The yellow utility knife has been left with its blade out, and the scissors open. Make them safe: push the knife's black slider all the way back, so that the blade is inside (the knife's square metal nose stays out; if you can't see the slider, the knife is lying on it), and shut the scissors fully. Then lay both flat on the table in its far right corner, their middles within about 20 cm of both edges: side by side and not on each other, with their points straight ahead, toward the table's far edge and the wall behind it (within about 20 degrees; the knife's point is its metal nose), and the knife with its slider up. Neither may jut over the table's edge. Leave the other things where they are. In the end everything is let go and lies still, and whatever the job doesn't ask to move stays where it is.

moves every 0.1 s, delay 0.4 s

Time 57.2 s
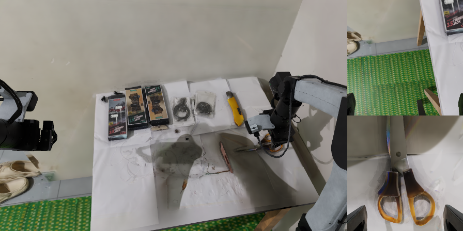C553 R586678360501600500483500598072 L417627329495587549600504503097

R501521494
R501522494497500500500
R501521494497500500500
R501517494497500500500
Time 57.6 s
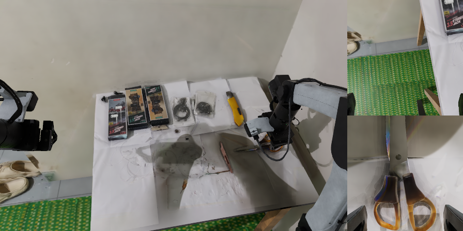C553 R586681361501600502480498598072 L417627329495587549600504503097

R501514494497500500500
R501512493497500500500
R501512493496501500500
R501512492496501500500
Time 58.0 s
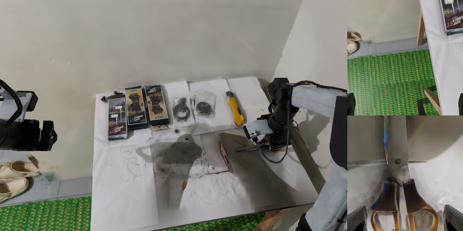C553 R586684361501600502479498598072 L417627329495587549600504503097

R501512492496501500500
R500511493497501500500
R500507496
R500502499
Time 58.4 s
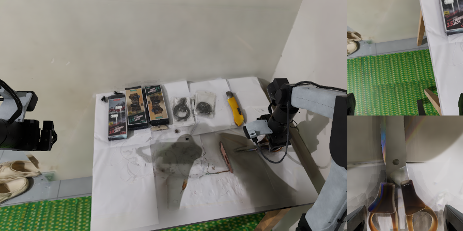C553 R586684361501600502479498598072 L417627329495587549600504503097

hold
hold
hold
R500500499500500500460
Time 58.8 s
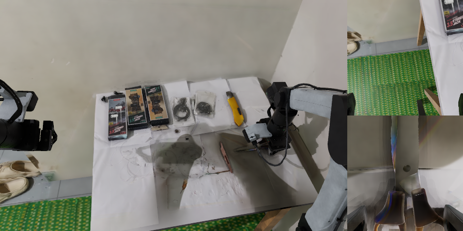C553 R587687359501600499479501598072 L417627329495587549600504503097

R500500500500500500460
R500500499500500500460
R500499500500500500460
R500499500500500500460
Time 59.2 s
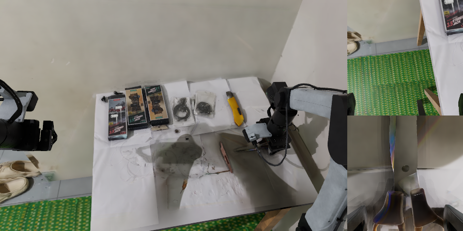C553 R586687359501600499479501598063 L417627329495587549600504503097

R500499500500500500460
R500499500
hold
hold
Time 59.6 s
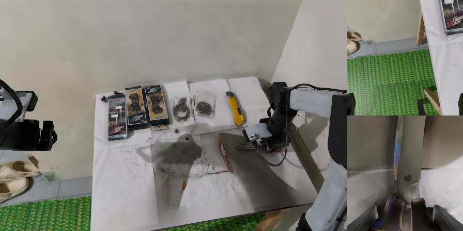C553 R587688359501600499479501598052 L417627329495587549600504503097

hold
R500484500500505500490
R500468500500510500490
R500459504500517500490
R500454509502523500490
R500458513502526500490
R500465514501528500490
R500473518500529500490
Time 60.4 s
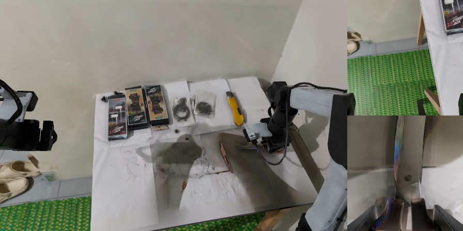C553 R587685358501600497485503599052 L417627329495587549600504503097

R500482522499530500490
R500493524498530500490
R500499525497531500490
R500500526498530500490
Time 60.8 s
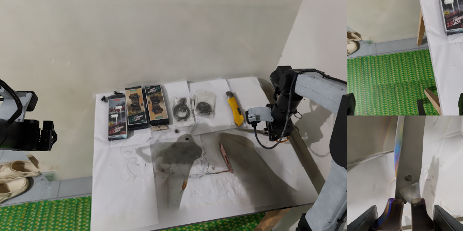C553 R587672365501600501512499599052 L417627329495587549600504503097

R500498529499530500490
R501498529500530500490
R501498529500531500490
R501499528499531500490
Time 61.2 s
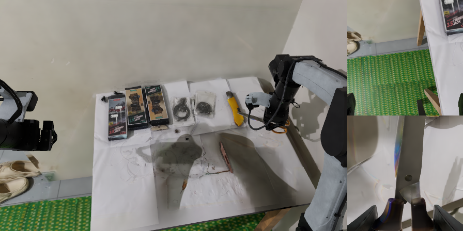C553 R587671372501600499536501593052 L417627329495587549600504503097

R501499528499531500490
R500502528499530500490
R500504526499530500490
R500510523499530500490
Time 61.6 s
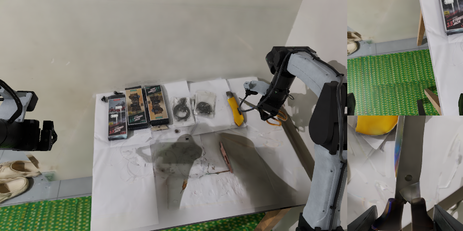C553 R587670382501600499562500579052 L417627329495587549600504503097

R501516520498530500490
R501522514498530500490
R501524510499529500490
R500518506500522500490
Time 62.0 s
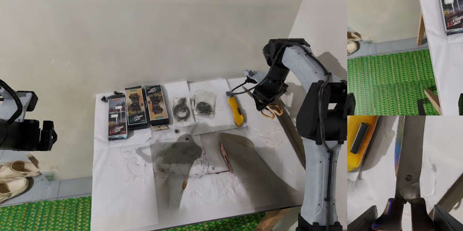C553 R587671392501600500582500558052 L417627329495587549600504503097

R500515506501517500490
R500517507502513500490
R500519506502511500490
R500516506502508500490
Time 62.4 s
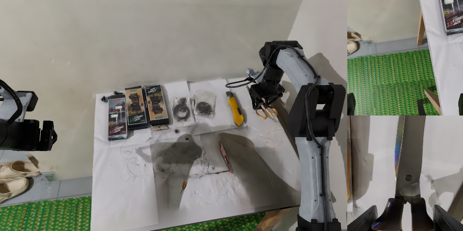C553 R587678395501600496594501533052 L417627329495587549600504503097

R500511508503505500490
R500509509504503500490
R500511508503501500490
R500512506
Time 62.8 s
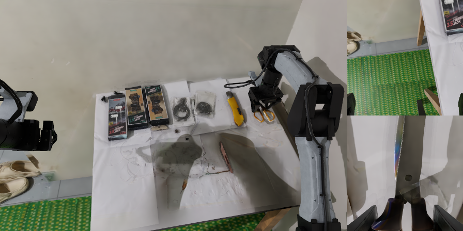C553 R587682395501600495598501521052 L417627329495587549600504503097

R500510507
R500509507
R500505507
R500502508
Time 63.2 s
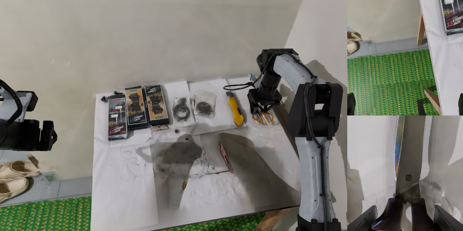C553 R587685395501600496598500518052 L417627329495587549600504503097

R500503506
R500502506
R500502506
R500502505
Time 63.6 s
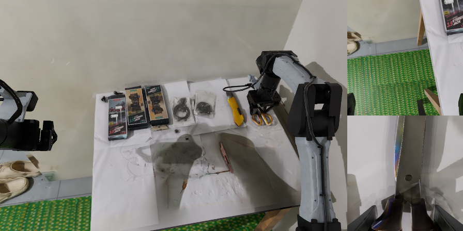C553 R587686395501600496598500518052 L417627329495587549600504503097

R500502503
R500502502
R500501501
hold
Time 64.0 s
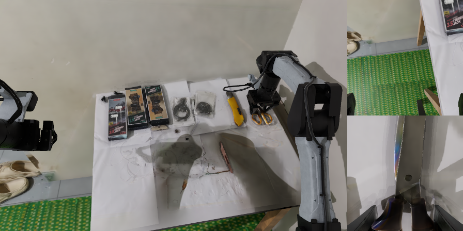C553 R587687396501600497598500518052 L417627329495587549600504503097

hold
hold
R500501499499500500520
R500501499499500500520
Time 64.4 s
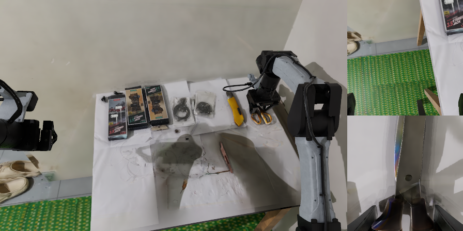C553 R587687397500600498598500518052 L417627329495587549600504503097

R500500500499500500518
hold
R500498501
R500498500
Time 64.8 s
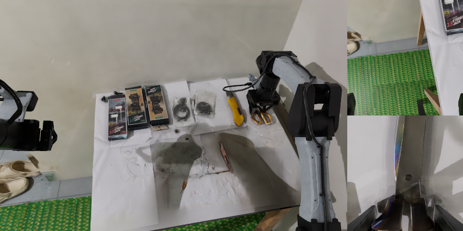C553 R587687397500600498598500518062 L417627329495587549600504503097

R500479498502500500500
R500459497504500500500
R498443493512501501500
R496428492520501502500
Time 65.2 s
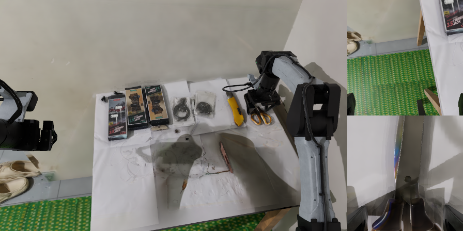C553 R587688398500600498598500518071 L417627329495587549600504503097

R494423486527500502500
R491426490532500503500
R488437490532500504500
R487444491532500504500
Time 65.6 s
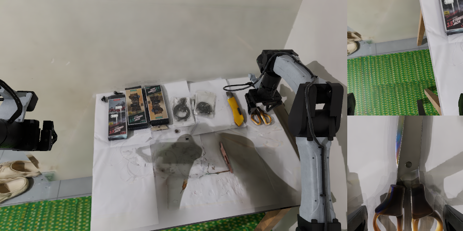C553 R587683394500600498598500517071 L417627329495587549600504503097

R488461500524499503500
R489473508518499503500
R492484515512499502500
R494492510507499502500
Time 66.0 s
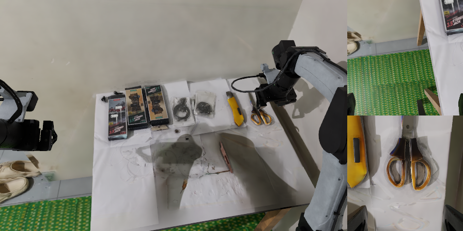C553 R587663384500598521599497515071 L417627329495587549600504503097

R494493506506499502500
R494493505505499502500
R495494503504499501500
R496492502504499501500
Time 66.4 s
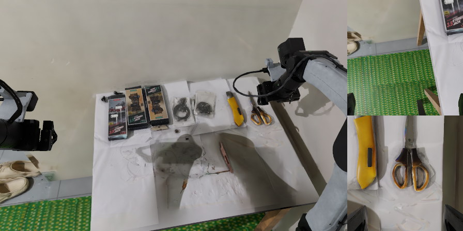C553 R585656384499594534599496515071 L417627329495587549600504503097

R498493501503499500500
R500494500
R500496500
hold
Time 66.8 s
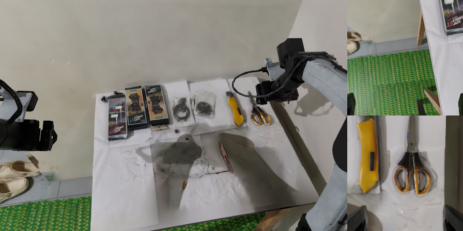C553 R584656385498593536599496516071 L417627329495587549600504503097

hold
hold
hold
hold
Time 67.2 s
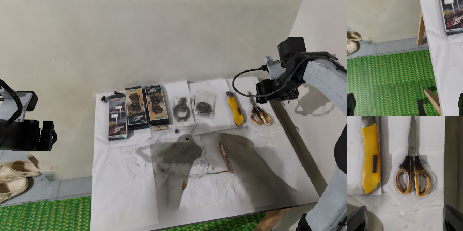C553 R584655385497592539599496516071 L417627329495587549600504503097

hold
hold
hold
hold
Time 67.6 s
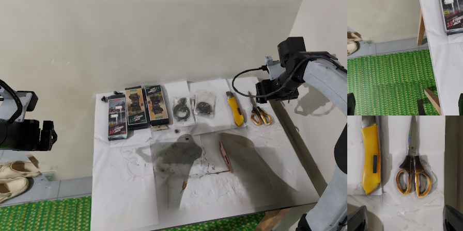C553 R584655385497592539599496516071 L417627329495587549600504503097

hold
hold
hold
hold
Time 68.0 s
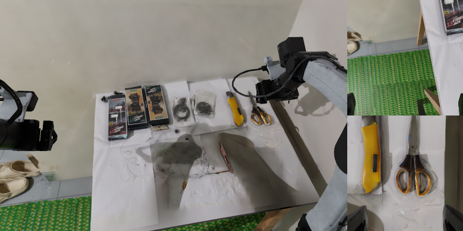C553 R584655385497592538599497516071 L417627329495587549600504503097

done
